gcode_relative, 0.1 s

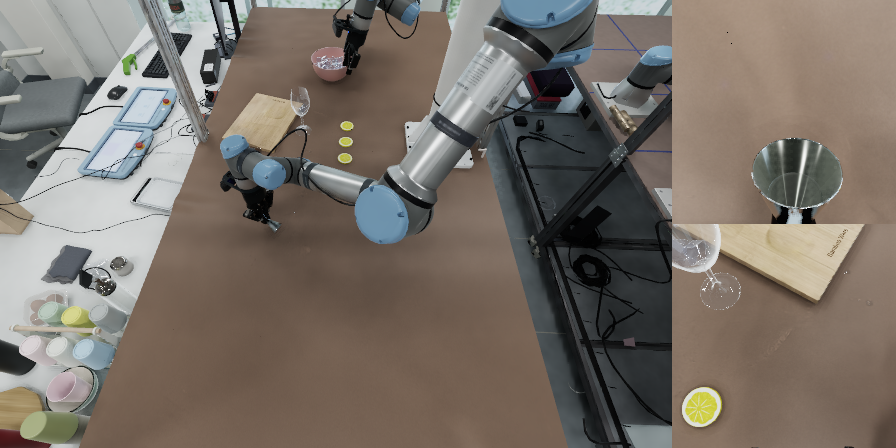R 382 -244 191, 25 6 -97, 24 -97 0, 60. L 641 441 57, -12 8 -99, -46 -89 -2, 18. Camera 373 1104 1015, 2 -56 -83, -100 -4 0

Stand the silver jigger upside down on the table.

T1 G91 G1 X0.0 Y0.0 Z0.0 A0.0 B0.0 C0.0 S60.2
T2 G91 G1 X0.4 Y0.3 Z-5.3 A2.1 B3.5 C-1.6 S0.3
